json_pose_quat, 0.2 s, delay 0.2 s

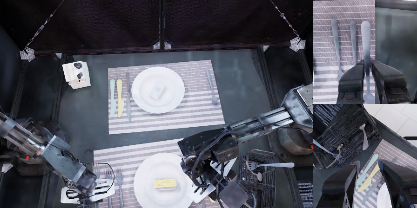R -191 -150 210, -28 -53 -80, -67 70 -23, 30. L -197 227 76, -26 -5 -97, -12 99 -2, 5. Camera -275 29 933, 43 0 -90, -3 -100 -2
{"right": {"position": [-0.191, -0.150, 0.210], "rotation": [0.232, 0.321, -0.893, 0.212], "gripper": 0.030}, "left": {"position": [-0.197, 0.227, 0.076], "rotation": [0.130, 0.060, -0.990, 0.016], "gripper": 0.005}}

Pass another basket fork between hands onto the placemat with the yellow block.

{"right": {"position": [-0.195, -0.156, 0.211], "rotation": [0.241, 0.335, -0.884, 0.219], "gripper": 0.031}, "left": {"position": [-0.198, 0.236, 0.066], "rotation": [0.126, 0.052, -0.991, 0.002], "gripper": 0.000}}
